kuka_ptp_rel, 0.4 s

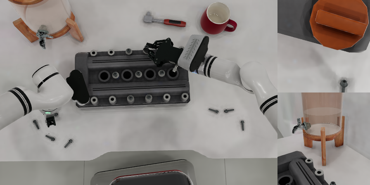R joints 29 104 -114 -53 -64 -36 89, 465 -50 118, 49 73 -48, 83 -56 0, 12. L joints -58 -89 157 68 111 76 -159, 299 293 36, -8 33 -94, -97 -24 0, 22. Camera 160 12 972, 20 -2 -98, -10 -99 0

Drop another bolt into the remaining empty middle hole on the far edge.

R: PTP_REL {A1 0.13, A2 0.67, A3 0.50, A4 1.23, A5 0.25, A6 -0.42, A7 -1.26}
R: GRIP(0.0)
L: PTP_REL {A1 -0.71, A2 -3.04, A3 0.18, A4 -3.88, A5 0.24, A6 -0.66, A7 0.57}
L: GRIP(22.8)
